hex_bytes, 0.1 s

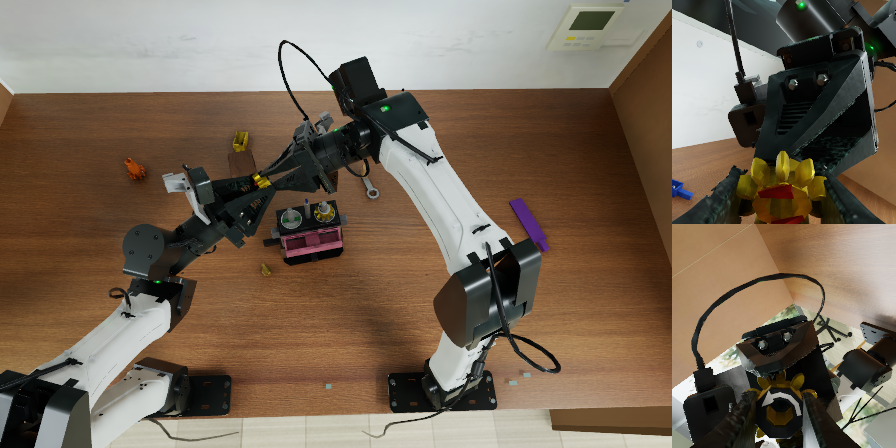R -90 561 345, -89 43 -18, 46 77 -44, 22. L -107 567 333, 78 -23 58, 49 -34 -80, 38. Camera 878, 1 90 43, 100 -2 0

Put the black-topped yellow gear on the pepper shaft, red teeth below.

800800800800800800FFF7F37F68038067F08044E3
